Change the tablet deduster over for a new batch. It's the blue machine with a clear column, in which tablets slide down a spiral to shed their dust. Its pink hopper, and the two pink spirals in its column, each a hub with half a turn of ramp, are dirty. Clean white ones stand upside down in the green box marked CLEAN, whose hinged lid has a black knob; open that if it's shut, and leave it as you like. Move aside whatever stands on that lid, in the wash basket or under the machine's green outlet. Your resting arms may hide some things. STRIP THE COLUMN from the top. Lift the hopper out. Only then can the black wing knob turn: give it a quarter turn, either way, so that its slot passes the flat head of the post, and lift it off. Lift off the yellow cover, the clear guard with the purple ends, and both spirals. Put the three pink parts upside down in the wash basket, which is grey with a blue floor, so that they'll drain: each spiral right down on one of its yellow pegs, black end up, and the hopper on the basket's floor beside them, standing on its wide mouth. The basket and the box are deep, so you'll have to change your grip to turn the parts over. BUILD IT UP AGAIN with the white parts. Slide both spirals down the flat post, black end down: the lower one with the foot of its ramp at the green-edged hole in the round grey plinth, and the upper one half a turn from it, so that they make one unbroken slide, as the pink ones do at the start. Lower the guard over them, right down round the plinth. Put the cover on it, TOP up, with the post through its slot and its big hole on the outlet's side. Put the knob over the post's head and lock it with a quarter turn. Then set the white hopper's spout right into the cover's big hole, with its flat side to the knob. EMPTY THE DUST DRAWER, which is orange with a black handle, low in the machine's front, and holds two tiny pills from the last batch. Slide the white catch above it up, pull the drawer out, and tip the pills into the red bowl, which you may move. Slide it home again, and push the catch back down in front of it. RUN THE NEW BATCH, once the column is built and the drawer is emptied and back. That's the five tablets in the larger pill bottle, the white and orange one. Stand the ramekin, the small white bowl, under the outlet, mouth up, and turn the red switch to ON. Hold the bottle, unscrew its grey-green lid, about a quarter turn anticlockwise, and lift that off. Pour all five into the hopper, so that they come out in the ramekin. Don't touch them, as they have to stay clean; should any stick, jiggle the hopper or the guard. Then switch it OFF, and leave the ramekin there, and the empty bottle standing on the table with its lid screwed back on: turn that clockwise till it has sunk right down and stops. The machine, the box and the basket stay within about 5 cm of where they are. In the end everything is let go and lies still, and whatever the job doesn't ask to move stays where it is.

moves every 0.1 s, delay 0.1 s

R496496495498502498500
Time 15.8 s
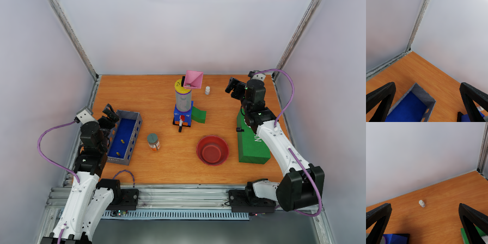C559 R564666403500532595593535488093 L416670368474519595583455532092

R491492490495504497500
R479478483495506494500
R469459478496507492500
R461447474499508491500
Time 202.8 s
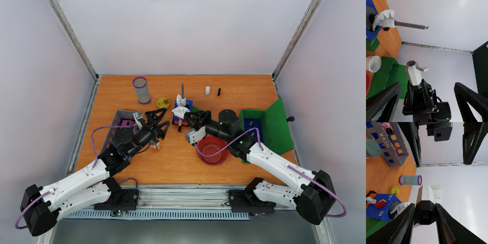C559 R504669361417520552488402519027 L487663358566500575491401508077

R492487499510497504500
R493492499507497503500
R493493499506497503500
R494494500505498502500
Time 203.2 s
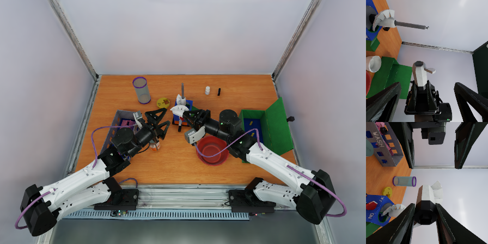C559 R503666361415515551490401512027 L487664358566500575491401508077

R496495500504499502500
R498496500
R499497500
hold
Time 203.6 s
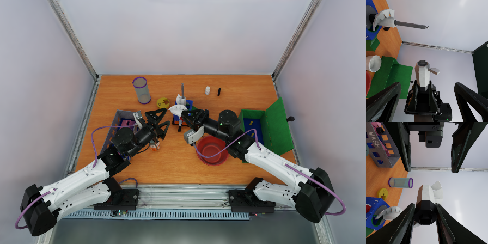C559 R501665361414512550491401508027 L487664358567500575491401508077

hold
R501502501
R501502501
R501502501
R501502501
R501502501
R501502501
R501502501
R501502501
R501502501
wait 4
R495502496498500499500
R491503492497501499500
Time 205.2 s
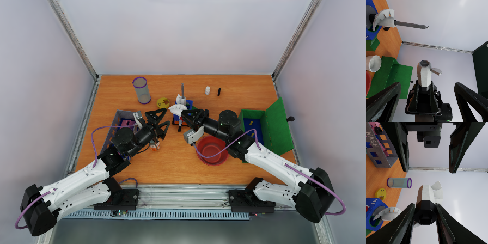C559 R501664361414511550492401507027 L487663358567500575491401508077

R485502487
R482499483
R482497483498501501500
R484495484
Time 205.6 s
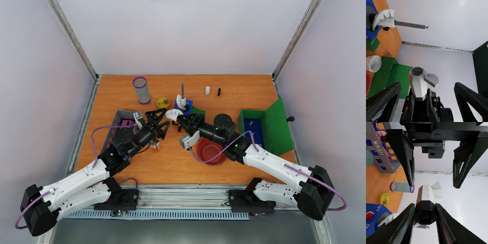C559 R496666356413514548489401509027 L487663358567500575491401508077

R490494491498502502500
R496493497499503503500
R500492503499503503500
R501492504499503503500
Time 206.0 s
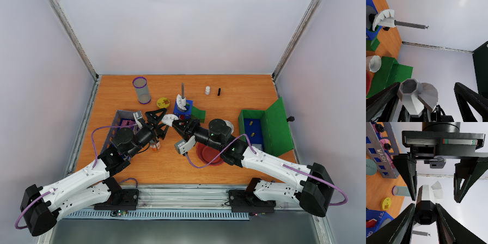C559 R493667352413515547488401509027 L487663358567500575491401508077

R500492503499502503500
R500491502499502503500
R500491502500502503500
R500492501
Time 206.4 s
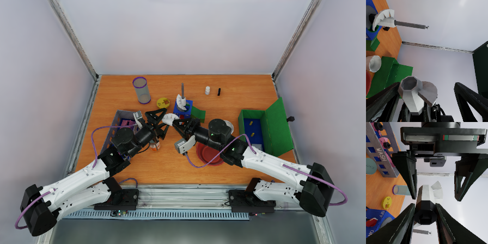C559 R493667352414515548489401510027 L487663358567500575491401508077

R499492500
R499492499
R498492499
R499492500
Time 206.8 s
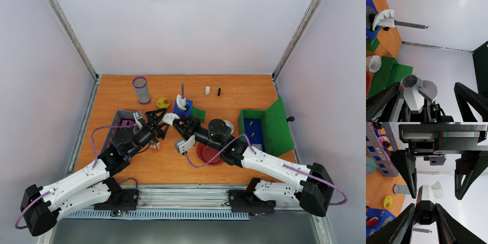C559 R493667352414515549489401511027 L487663358567500575491401508077

R499492500
R499493500
R499495500
R500498500
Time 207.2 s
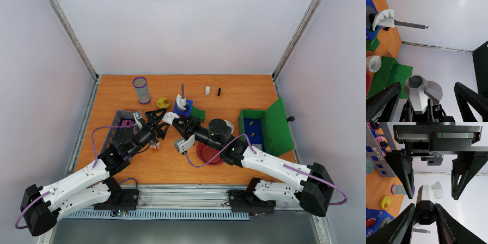C559 R493666352414513549491401510027 L487663358567500575491401508077

hold
hold
hold
L500500500500500500494
L500500500500500500494
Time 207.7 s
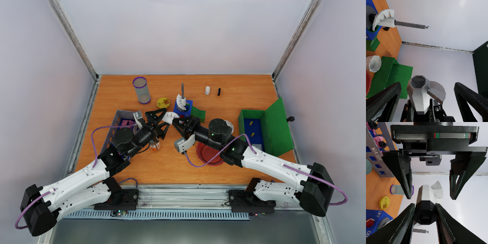C559 R493665352414513549491401510027 L487663358567500575491401508076

L500500500500500500489
L500500500500500500489
L500500500500500500489
L500500500500500500489
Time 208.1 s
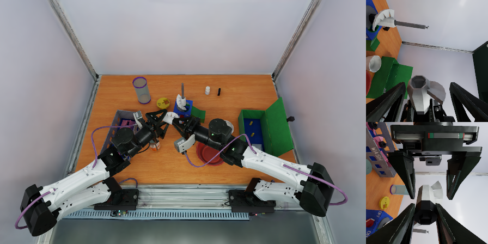C559 R493665352414513549491401510027 L487663358567500575491401508062

L500500500500500500489
L500500500500500500489
L500500500500500500489
L500500500500500500489
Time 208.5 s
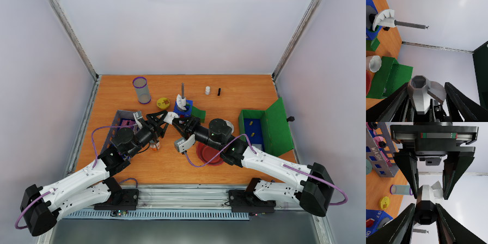C559 R493665353414512549492401510027 L487664358567500575491401508047

L500499500501500500489
L500499500501500500494
L500499500501500500494
L500499500501500500494
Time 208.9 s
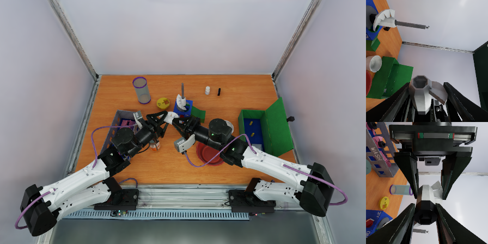C559 R493665353414512549492401510027 L487664358567500575491401509045

L500499500501500500504
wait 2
R500501500500500499540
R500501500500500499540
R500501500499500499532
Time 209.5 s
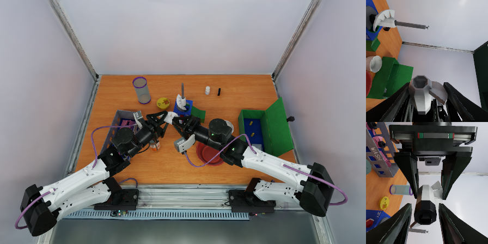C559 R493665353414512549492401510050 L487664358567500574492401508045

R500501500499500499505
hold
hold
hold
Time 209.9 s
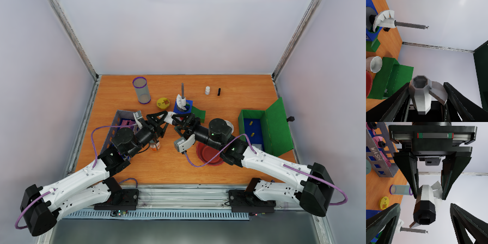C559 R493665353414512549491401510068 L487664358567500574492401507045

hold
L501500499
L502501499499501500500
R500501499 L492503508502498505500
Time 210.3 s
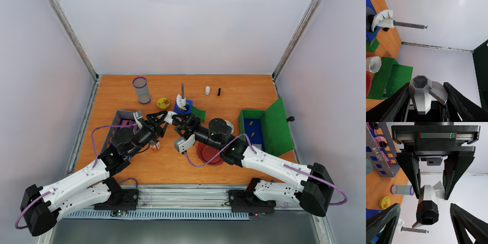C559 R493665352414513549491401510068 L487663358567500574492401507045

R500502499 L482504518504496509500
R512500493496499502500 L487497529511490523500
R524498487493498504500 L497490535517485536500
R538499495480499514500 L514483534519485546500
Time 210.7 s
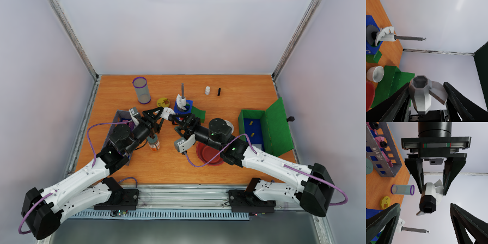C559 R494664352414513549491401511068 L483662364562501579500400501045

R547505506467501522500 L517482533520484551500
R545520520456501526500 L512485533519483554500
R538528525451499528500 L508488533518482556500
R533526525450497531500 L507490533516483558500
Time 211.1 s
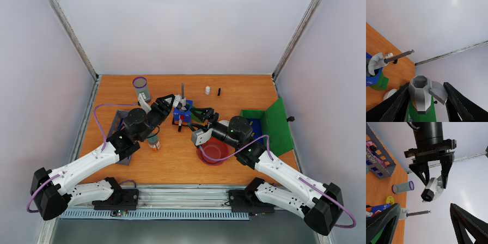C559 R510660356415506553513406532068 L492654374552508585541410483045

R532520525451496533500 L506492532515484560500
R532516526452495534500 L506491531513486561500
R533516526452495535500 L506491530511487561500
R534517527452495535500 L508491530509488558500
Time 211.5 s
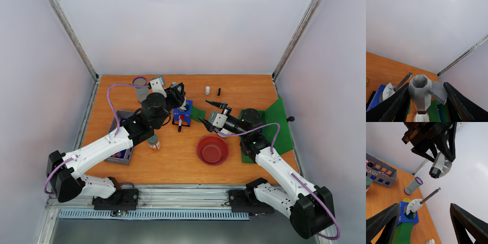C559 R522664369417504555540436565068 L498647384535514593580444478045

R535517527453495534500 L508493530507489556500
R531517523460496529500 L506504531504491544500
R527516520467497524500 L504512532502493534500
R514508508479497516500 L499522529499495523500
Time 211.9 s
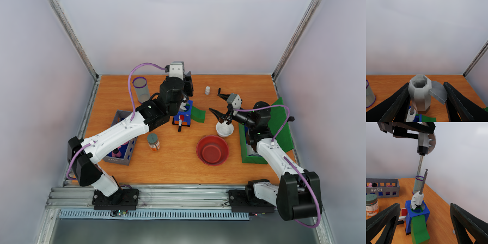C559 R535669380418502557555482581068 L504642394522516596597484481045

R505503501488496510500 L496525529498495515500
R500500496495497506500 L492517521499496509500
R499500496498497503500 L493507512500497505500
R500501498 L495498504
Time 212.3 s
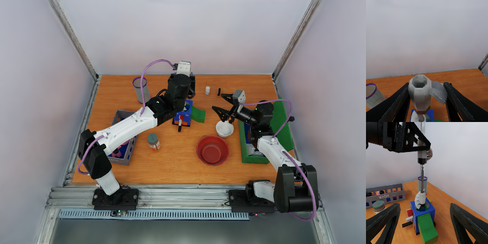C559 R537670381417500555555498583068 L505650402516521596599499483045

R500503498 L497495501
R501503499 L497497501
R501504500 L496498501
R502505501 L496498501
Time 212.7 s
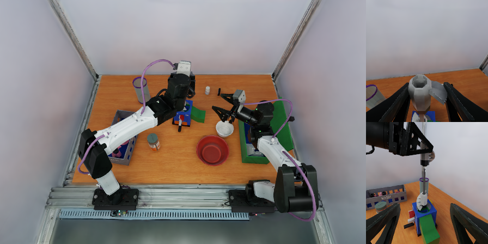C559 R537669381416499554554499584068 L505649402516520597599500483045

R501505500 L496498501
R500505500 L497498501
R500504499 L497498500
R500504499 L497498500
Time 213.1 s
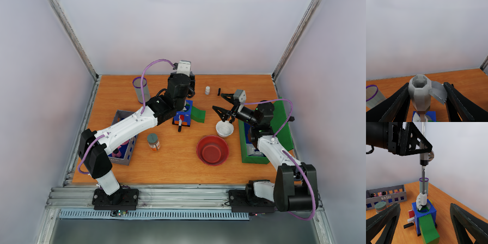C559 R537670381416499554554499584068 L504649402516520597599500484045

R500504499 L498499500
R500503499 L498499500
hold
hold
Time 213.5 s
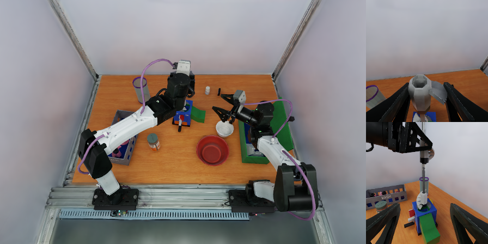C559 R537671381416500554554500584068 L504649402516520597599500484045

L499501499
L499502499
L499502499
hold
hold
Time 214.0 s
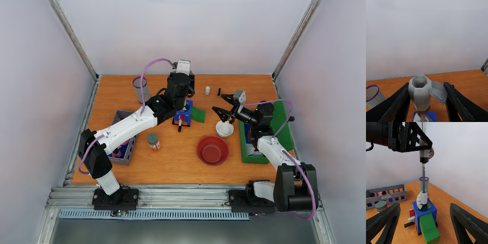C559 R537671381416500554554500584068 L504649402515520597599500484045

hold
L499505501499501499500
L498510502
L499510502
L500510500
L503506499
L504505498
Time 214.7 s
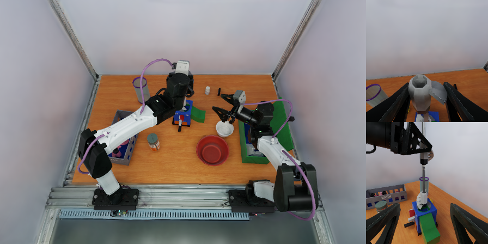C559 R537671381416500554554500584068 L503650403514521597599501486045

L503504499
L503504498
L503503498
L502499499
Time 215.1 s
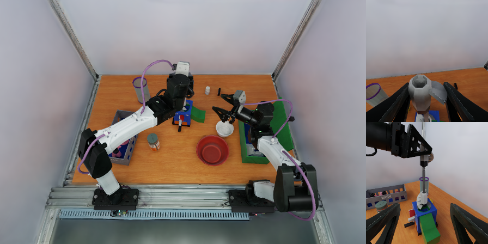C559 R537671381416500554554500584068 L503652403514521597599501485045

L502498499
L501498499
hold
hold
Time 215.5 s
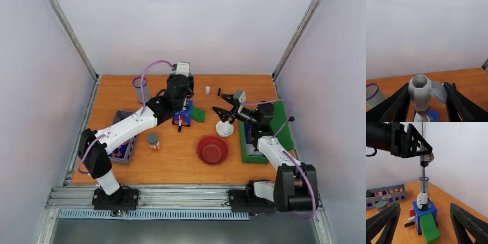C559 R537671381416500554554500584068 L503652403516521597599500484045

hold
hold
hold
L500504500
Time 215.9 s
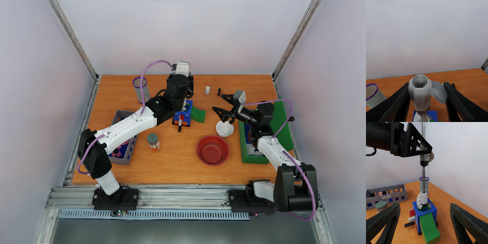C559 R537671381416500554554500584068 L503651403516521597599500484045

L501508500
L501513501
L501515501499500501500
L501518501
L501523502497500503500
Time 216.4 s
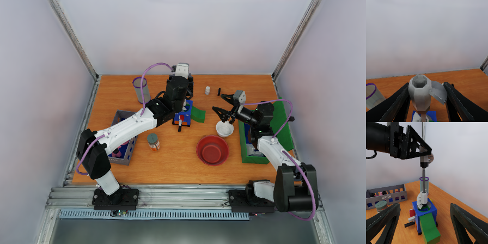C559 R537671381416500554554500584068 L503653403517519597599498483045

L502523502497500504500
L502523502496500505500
L502523502496500505500
L502522502495500505500
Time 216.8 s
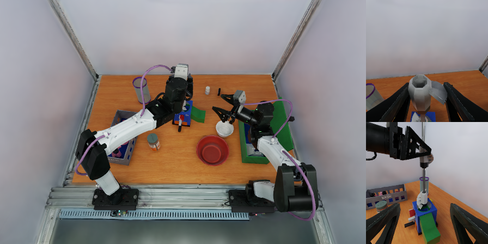C559 R537671381416500554554500584068 L503653402517518597599497483045

L502522503495500506500
L502522503495500506500
L502521503495499506500
L502521503495499506500
L501520503496499505500
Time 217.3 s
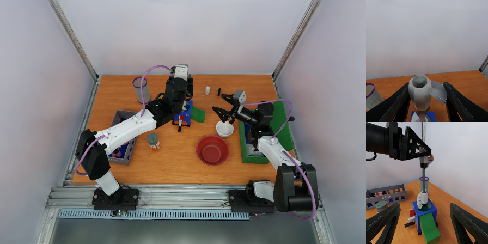C559 R537671381416500554554500584068 L503653402517518597599497483045

L501517503496499505500
L499503501
L498495500
L498495500
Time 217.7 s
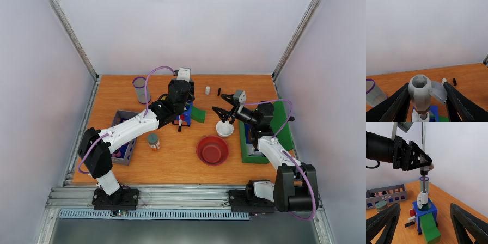C559 R537671381416500554554500584068 L504659403516524596599501483045

L498495500
L498495500
L498495500
L498495500
L498495500
L498495500
L498495500
L498495500
L498495500
L499495500
L499495500
L498495500
L499500500501500500508
L500505500500500500500
L501515501
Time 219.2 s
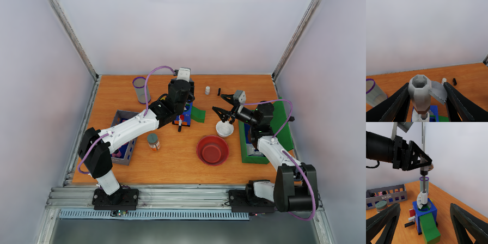C559 R537671381416500554554500584068 L504660403516524596599501483045

L501524501501500500500
L501534501
L501541501
L502543501
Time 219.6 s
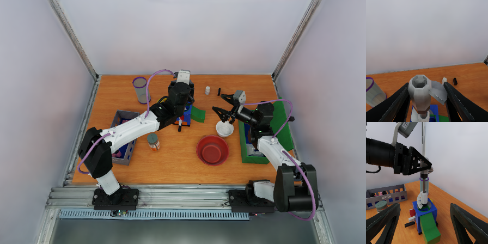C559 R537671381416500554554500584068 L504664403516523596599501484045

L502543502
L502541502500500501500
L502538502499500501500
L502525501
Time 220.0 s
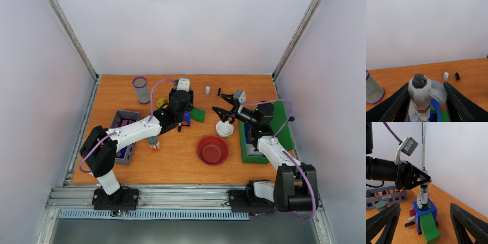C559 R537671381416500554554500584068 L504674402515525596599502484045

L501516501
L501511501
L501511501
L501510501
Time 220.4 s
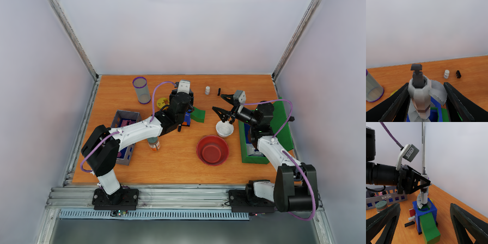C559 R537671381416500554554500584068 L504677403515525596599502484045

L501511501
L501510501
L502508501
L501503500
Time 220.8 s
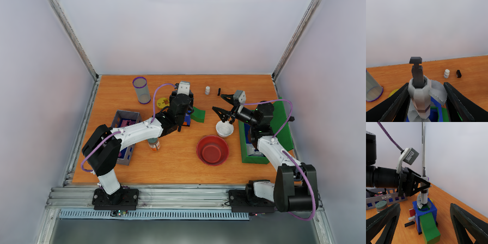C559 R537671381416500554554500584068 L504679403515525596599502484045

L501502500
L501502500
L501502500
L501502500
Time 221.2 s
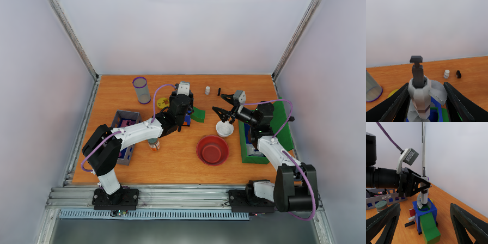C559 R537671381416500554554500584068 L504679403515524596599501484045

L501502500
L501502500
L501502500
L501502500
L501502500
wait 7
L501501500500500501532
L500501500500500501532
L501500499500500500522
L501493497
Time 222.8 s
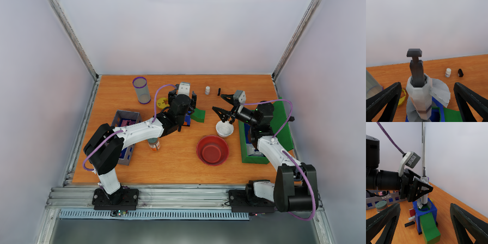C559 R537671381416500554554500584068 L503681404514526596599503485076

L502491496
L501491497
L501491497
L500491498
L499492498
L496490486
L493488475501499499500
L486490455500499499515
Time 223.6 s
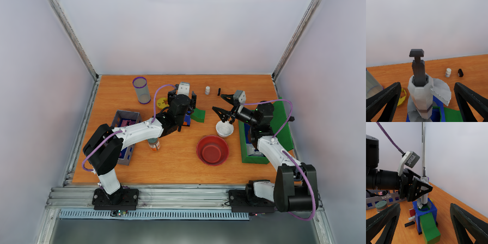C559 R537671381416500554554500584068 L503680402515525596599503484076

L481492442499498499515
L464509451497498499510
L450522468495497500500
L439533496495497500500
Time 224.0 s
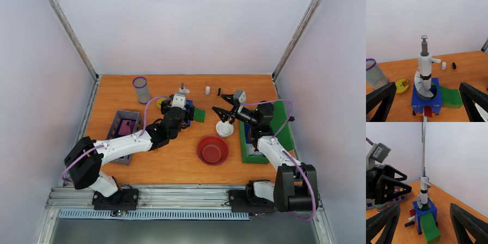C559 R537671381416500554554500584068 L497677385519525595598502480091

L436537517495497501500
L441532532497499499500
L448524540
L455517546501504498500
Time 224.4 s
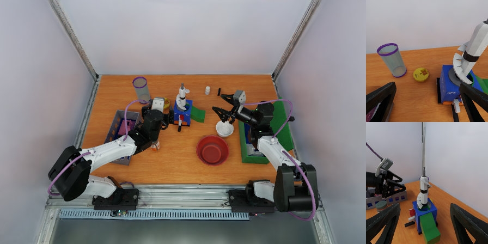C559 R537671381416500554554500584068 L474689389510532594599503488091

L458514551502505498500
L462517555502506499500
L464518558501507500500
L466511561503506499500
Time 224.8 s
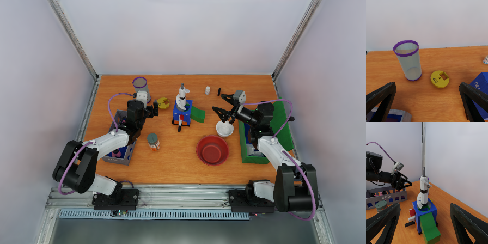C559 R537671381416500554554500584068 L455697403507536593600501492091

L468500565506506498500
L475494556507505498500
L481495546506504499500
L493494529505504500500
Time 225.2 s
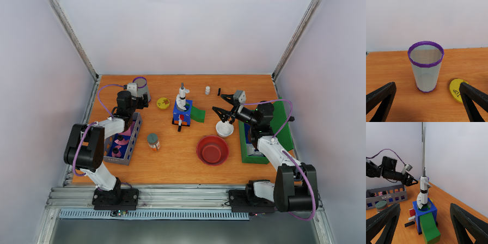C559 R537671381416500554554500584068 L441702419507537593600500492091

L501493519505503500500
L503493512505503500500
L502494511504502500500
L502494511504502500500
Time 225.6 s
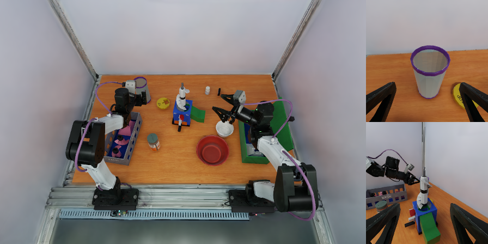C559 R537671381416500554554500584068 L440702422509536593600500490091

L501495511504501500500
L500495509503501500500
L499497506
L499497503
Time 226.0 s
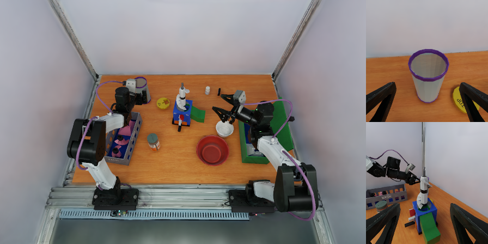C559 R537671381416500554554500584068 L441701425511534593599500489091

L500498502
hold
hold
L500502499
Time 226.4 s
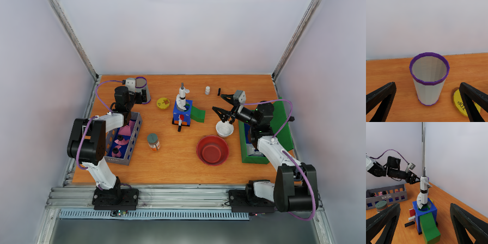C559 R537671381416500554554500584068 L441700425511533594599500489091

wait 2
L501506506
L502510512501499500500
L503516519
L504518522
L504516523
L504512524
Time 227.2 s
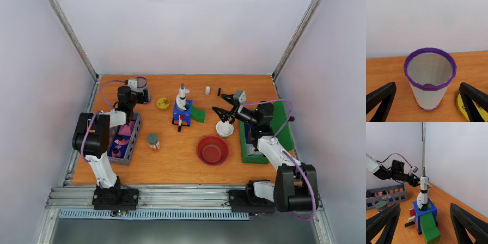C559 R537671381416500554554500584068 L441707431511534593599500489091

L503510523502499500500
L503511522
L502506514
L502502507
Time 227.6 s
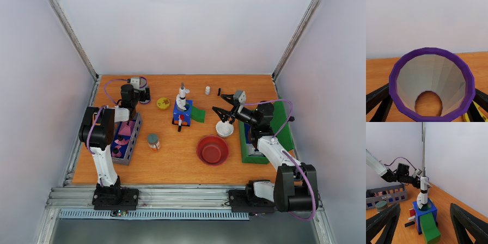C559 R537671381416500554554500584068 L442712438511534594599500489091

L501499501
L500496501
L500496501
L500497500
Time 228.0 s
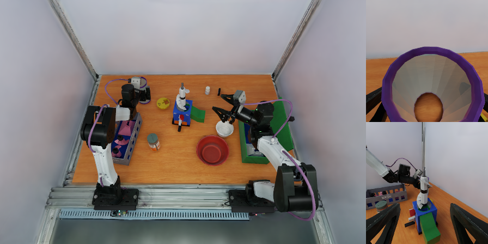C559 R537671381416500554554500584068 L442713439511534594599500489091

L500497500
L501497500
hold
hold
